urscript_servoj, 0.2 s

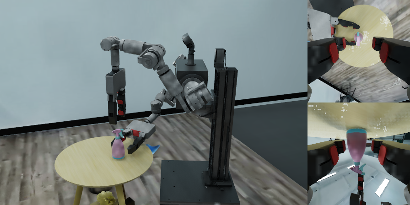R joints 128 -83 1 86 135 20 -94, 500 206 53, 46 87 -17, -89 46 0, 106. L joints -58 90 67 -54 12 -95 -4, 512 229 266, 0 0 -100, 30 95 0, 106. Torso joints 443. Base. Camera 221 1917 983, 4 -94 -34, -100 -4 0
servoj([2.2285, -1.4446, 0.0225, 1.5016, 2.3551, 0.3463, -1.6369]) # right
rq_move(0) # right
servoj([-1.0093, 1.5687, 1.1705, -0.9487, 0.2107, -1.6651, -0.0654]) # left
rq_move(0) # left
set_torso([0.443])
set_base([0.000, 0.000, 0.0000])

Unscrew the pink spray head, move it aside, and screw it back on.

servoj([2.2074, -1.3088, 0.0170, 1.6704, 2.3651, 0.3808, -1.6775]) # right
rq_move(1) # right
set_base([0.000, 0.000, -0.0014])
